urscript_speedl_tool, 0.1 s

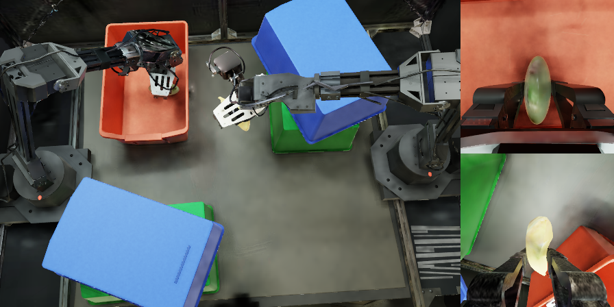R 8 893 396, -19 95 25, -83 -2 -55, 21. L -207 1037 534, -25 97 0, 1 1 100, 30. Camera 1061, -1 95 31, 100 1 0

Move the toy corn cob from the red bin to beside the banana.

speedl(in_tool([0.005, 0.019, 0.069, -0.06, -0.04, -0.11]), a=5) # right
rq_move(255) # right
speedl(in_tool([0.000, 0.000, 0.000, 0.00, 0.00, 0.00]), a=5) # left
rq_move(255) # left
